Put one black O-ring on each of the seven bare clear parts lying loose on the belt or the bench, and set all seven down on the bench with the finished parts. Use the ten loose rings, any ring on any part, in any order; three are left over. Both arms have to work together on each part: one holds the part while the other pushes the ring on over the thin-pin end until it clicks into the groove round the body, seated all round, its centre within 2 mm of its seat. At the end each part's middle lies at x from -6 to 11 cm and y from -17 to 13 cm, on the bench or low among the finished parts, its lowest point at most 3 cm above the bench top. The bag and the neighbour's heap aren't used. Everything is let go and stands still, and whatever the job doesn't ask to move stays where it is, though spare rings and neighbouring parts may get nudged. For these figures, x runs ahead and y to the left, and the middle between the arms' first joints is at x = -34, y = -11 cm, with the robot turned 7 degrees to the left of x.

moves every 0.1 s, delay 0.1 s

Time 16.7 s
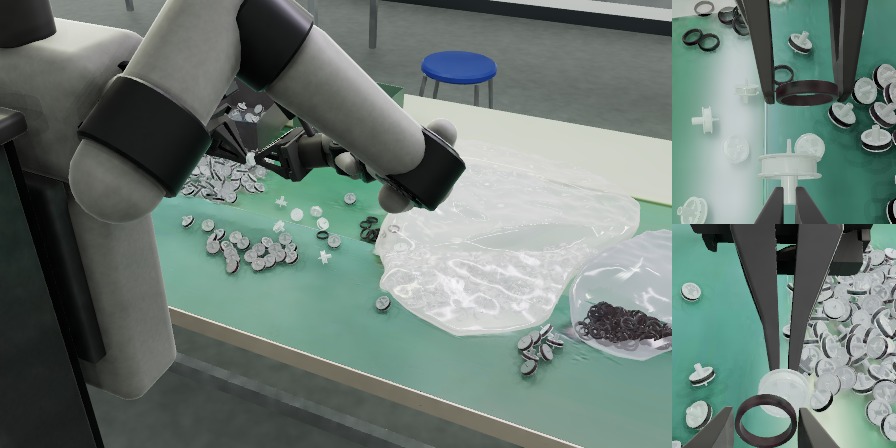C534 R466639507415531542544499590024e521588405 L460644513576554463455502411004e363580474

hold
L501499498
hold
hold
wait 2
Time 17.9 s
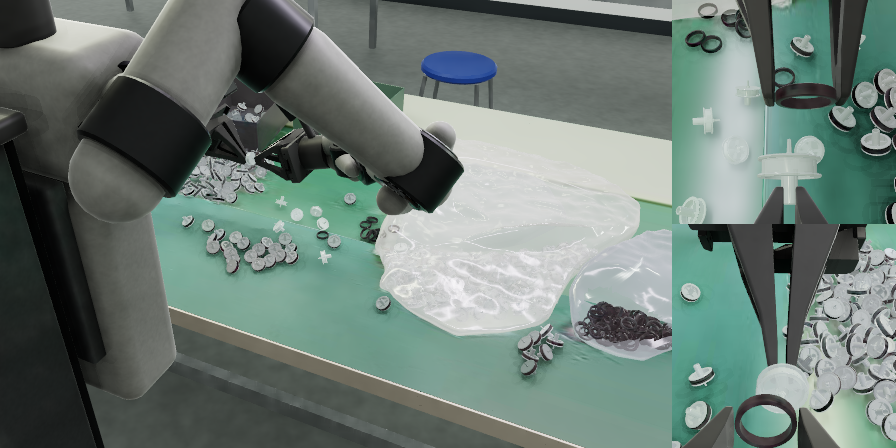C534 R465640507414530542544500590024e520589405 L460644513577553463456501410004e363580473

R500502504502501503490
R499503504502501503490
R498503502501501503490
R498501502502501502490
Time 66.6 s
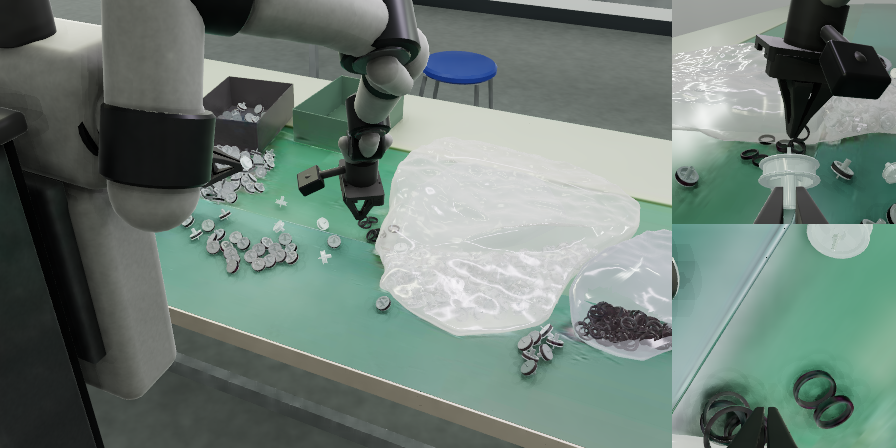C534 R510667498496598518490481598001e511558424 L458646512598493481481500402005e366601465

R498502483495505517499
R496507484494505519499
R497512481493505519499
R498512484493505518499
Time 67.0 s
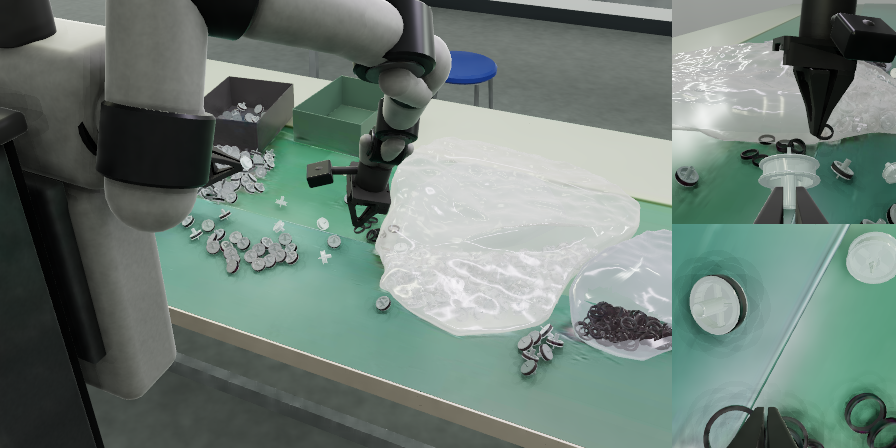C534 R508667493476596513499486599001e514561421 L458646512598493481481500402005e366601465

R496512486494505518499
R496512490494505518499
R497513492494505518499
R497512496496504512499
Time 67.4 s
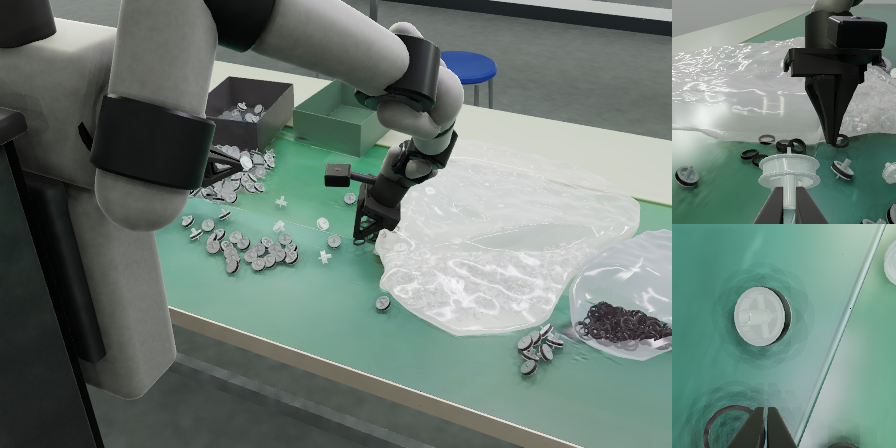C534 R510671488451587508511497599001e515570420 L458646512598493481481500402005e366601465

R489510499498501507499
R488504502500499504514
R492500503501499502510
R496500502501499501507
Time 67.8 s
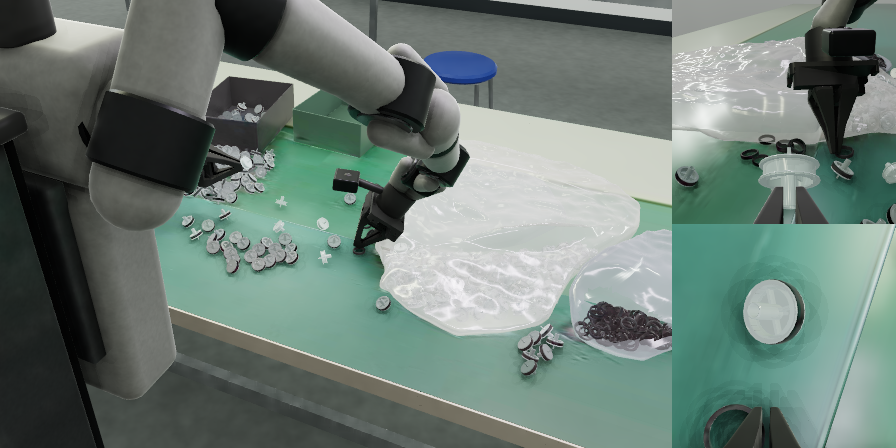C534 R508673488447584507512500599011e515574421 L458646512598493481481500402005e366601465

R497500501
R496500501
R496501501
R497499501
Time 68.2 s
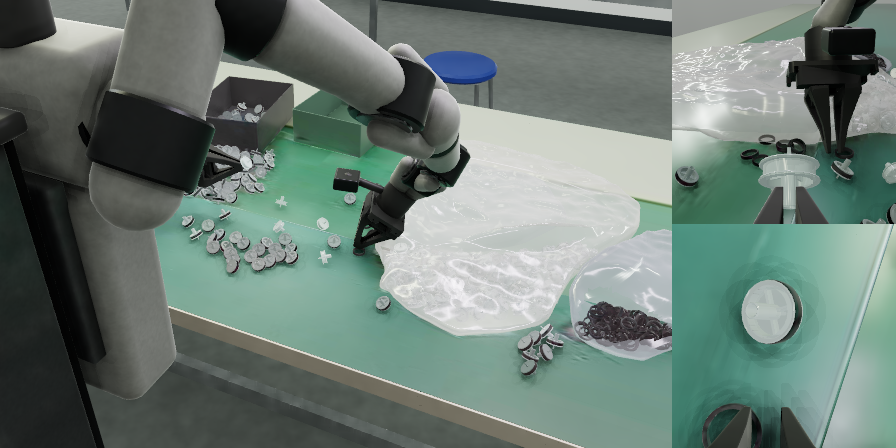C534 R508673488446584507512499599011e515574421 L458646512598493481481500402005e366601465

R497497501
R501494499500498495500
R502490500500497491500
R506487501501496485519
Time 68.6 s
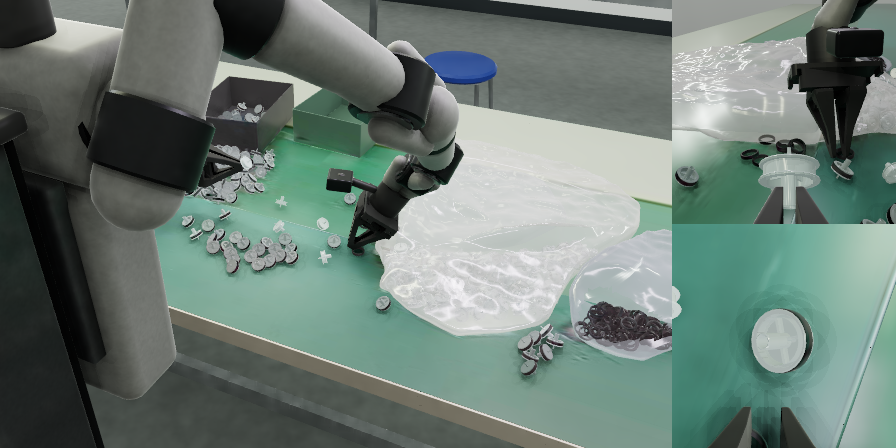C534 R505672487448585505509500600011e515572421 L458646512598493481481500402005e366601465

R509486500501495482519
R508487498501494481512
R509487499502494480500
R508490499502494480500
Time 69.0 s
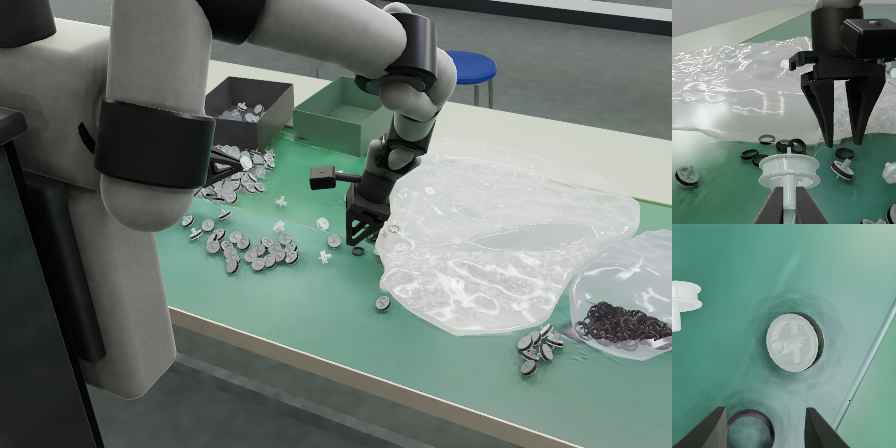C534 R506669486469595501501499600029e515562420 L458646512598493481481500402005e366601465

R507491499502494481500e498481499
R505496501501494484500e497489502
R501501501501495488500
R506503501501497489500
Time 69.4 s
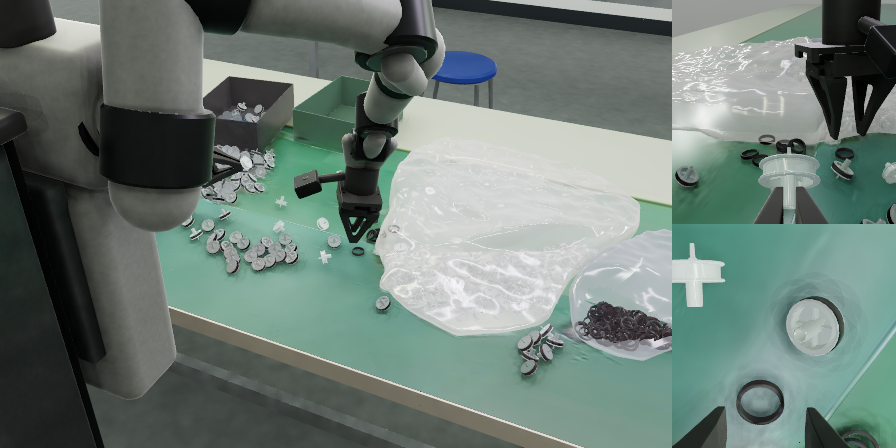C534 R507667485491600500493500600030e514555420 L458646512598493481481500402005e366601465

R501503502501497493500
R499502504501498497500
R502502502
R504502501
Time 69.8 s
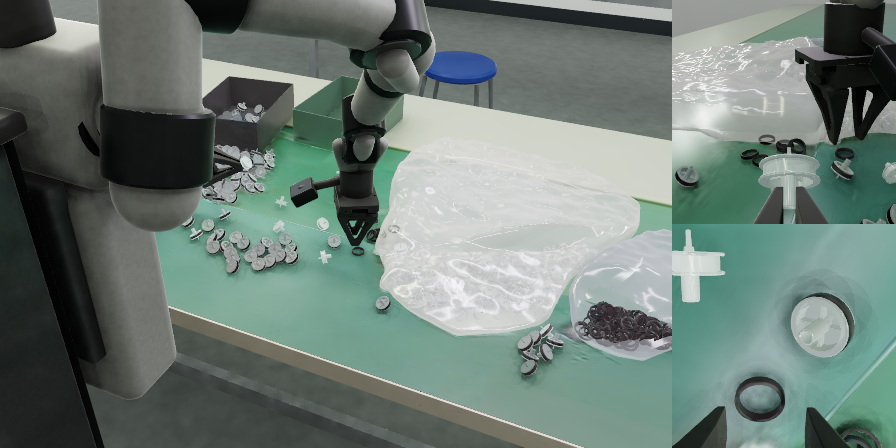C534 R507668485498600500490500599030e512555422 L458646512598493481481500402005e366601465

R504502501
R502501501
hold
hold
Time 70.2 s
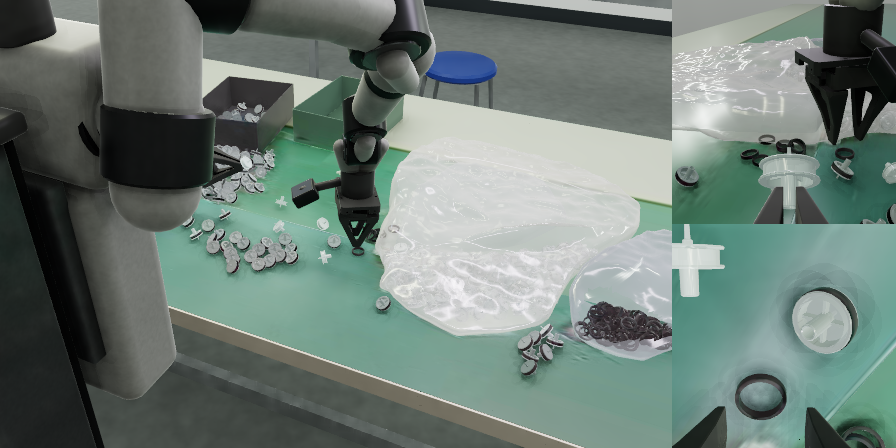C534 R508669485499600500490500599030e512556422 L458646512598493481481500402005e366601465

hold
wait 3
R501500499500504500508
R501500499500508501508
R500502498499510502505
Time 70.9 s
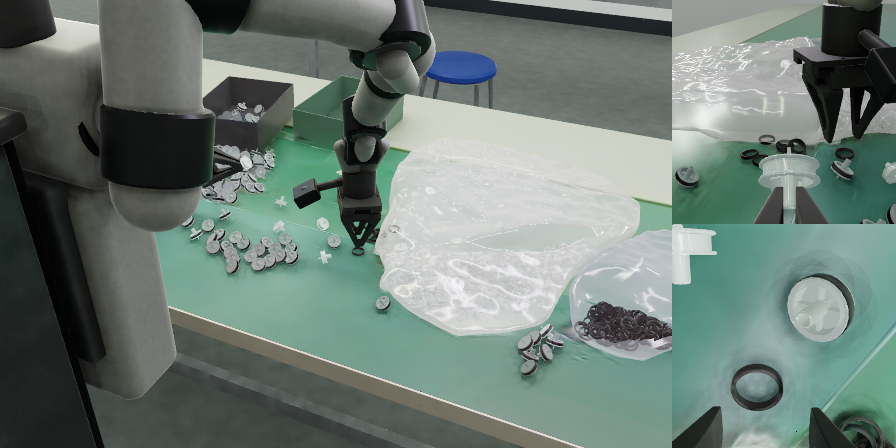C534 R509669485501600500494500600037e512556422 L458646512598493481481500402005e366601465

R499504497499510503500
R501508497499506502500
R502512498
R501512498
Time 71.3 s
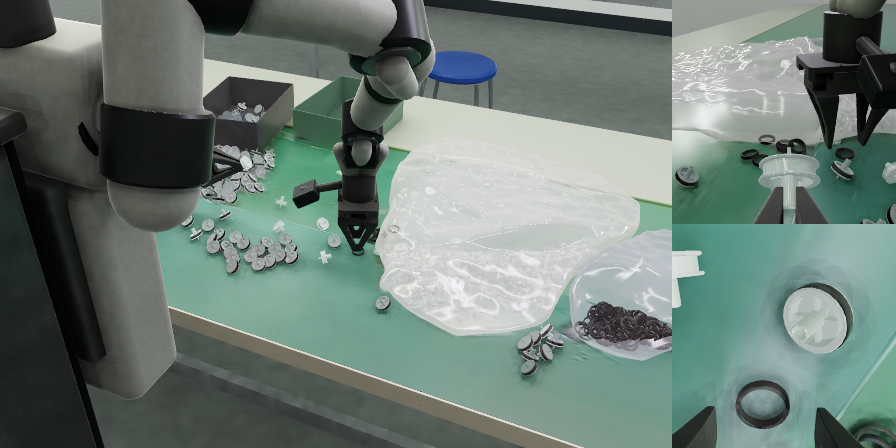C534 R510672484498600499503501600037e512558422 L458646512598493481481500402005e366601465

R497508501
R496504503
R498503502
R499502501501500500479
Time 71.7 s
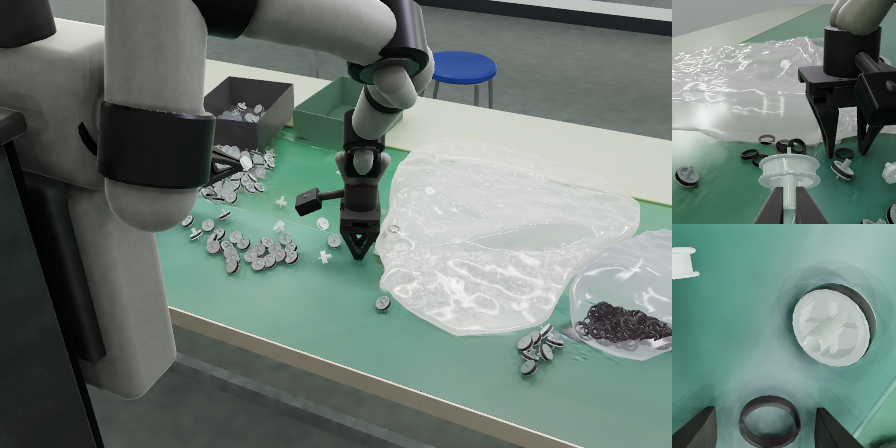C534 R509674484498600499503501600037e512560423 L458646512598493481481500402005e366601465

R499502501501500500479
R498501499499500501488
R498501499499500501492
R499501499499500501492
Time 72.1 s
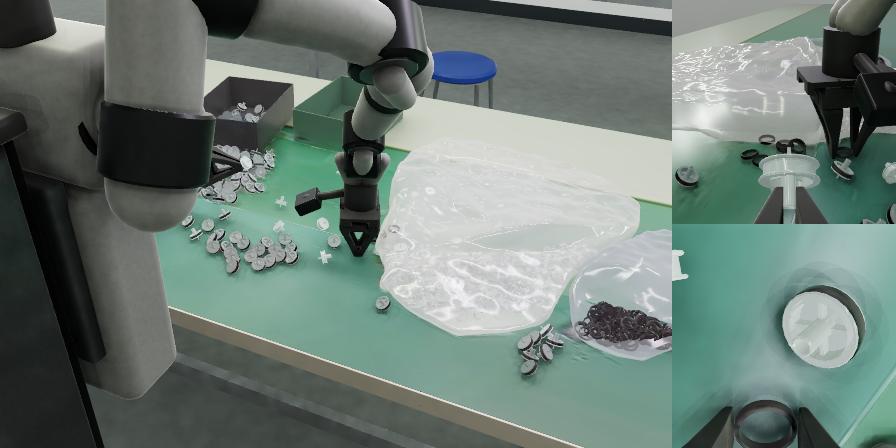C534 R509674485498600500503500600024e512560423 L458646512598493481481500402004e366601465

R499501499499500500492
R499496499
R499491499
R496478501500501505490
R496469501501502508490
R490459504501504512490
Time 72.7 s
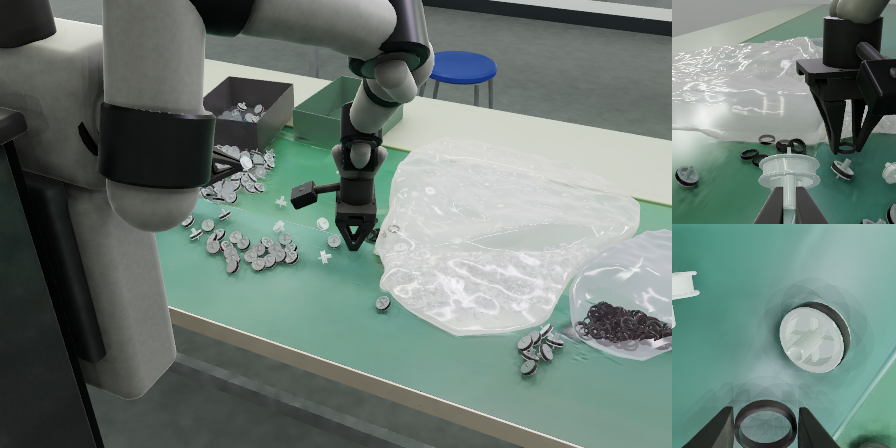C534 R506669485493600500503500600024e513556421 L458646512598493481481500402004e366601465

R479454508501504515490
R467454512502503517490
R465458512502502516490
R467465511501502516490
